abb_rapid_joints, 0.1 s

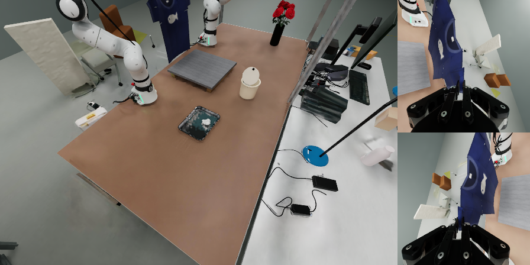R joints 45 -50 12 -129 53 77 -29, -80 -178 566, -59 32 -74, 80 16 -57, 11. L joints 49 66 -148 -133 -5 99 -7, -52 209 568, -64 -23 -73, -76 28 58, 12. Camera 850 -1146 862, -31 50 -81, 86 51 -2
T_ROB_R: MoveAbsJ [44.6,-50.0,12.5,-129.1,53.4,76.8,-29.1], vmax, fine, tool0;
T_ROB_R: g_MoveTo 11.4;
T_ROB_L: MoveAbsJ [48.6,65.8,-148.4,-133.4,-4.9,99.4,-7.3], vmax, fine, tool0;
T_ROB_L: g_MoveTo 11.7;

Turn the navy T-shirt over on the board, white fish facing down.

T_ROB_R: g_MoveTo 0.0;
T_ROB_L: MoveAbsJ [48.5,65.3,-148.3,-133.2,-4.8,99.5,-7.3], vmax, fine, tool0;
T_ROB_L: g_MoveTo 0.3;
